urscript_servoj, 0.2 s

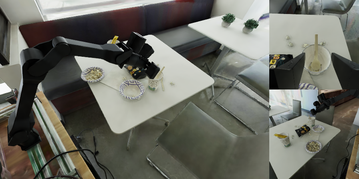R joints -8 125 98 -7 0 0, 609 -86 194, 82 -12 -56, -14 -99 0, 43. Camera 173 -423 622, 46 48 -75, 75 -66 3
servoj([-0.1399, 2.1828, 1.7084, -0.1277, -0.0003, 0.0023])
rq_move(126)

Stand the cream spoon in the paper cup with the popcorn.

servoj([-0.1405, 2.1690, 1.8272, -0.3849, -0.0010, 0.0021])
rq_move(124)
